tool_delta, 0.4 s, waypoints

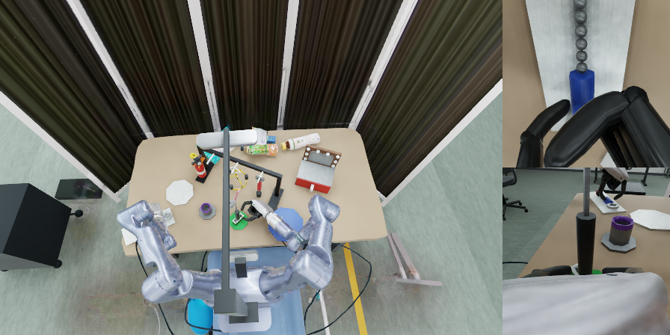R -53 1250 437, -91 36 -20, -22 -1 97, 36, tips -11 91 131, -25 116 151, -27 73 96, -43 81 86, -57 79 69. L -473 1297 435, 15 99 8, -45 -1 90, 34, tips 20 85 124, 44 111 144, 37 72 85, 53 78 76, 67 77 62. Camera 1331, -1 88 48, 100 1 0

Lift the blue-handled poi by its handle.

R515495461500500500508t500500499i500500500r500500500 L503499513500500500507t500501499i500500500
